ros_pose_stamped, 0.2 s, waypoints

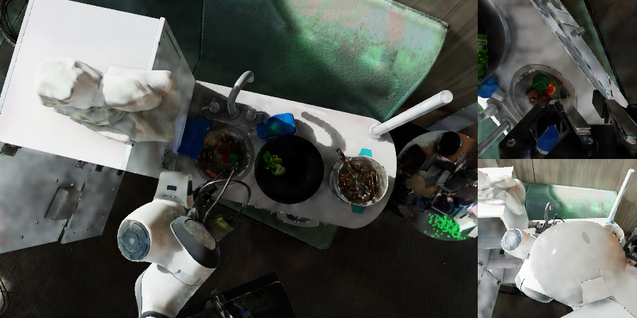R 508 -149 79, 20 -35 -91, -27 88 -40, 44. Camera 406 -201 1051, 16 -6 -99, -33 -95 0
pose: {position: {x: 0.5082, y: -0.1490, z: 0.0795}, orientation: {x: -0.155, y: 0.966, z: -0.195, w: 0.074}}
gripper: {position: 0.0439}

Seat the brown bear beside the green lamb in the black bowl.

pose: {position: {x: 0.5599, y: -0.1876, z: 0.0734}, orientation: {x: -0.283, y: 0.944, z: -0.160, w: 0.050}}
gripper: {position: 0.0436}
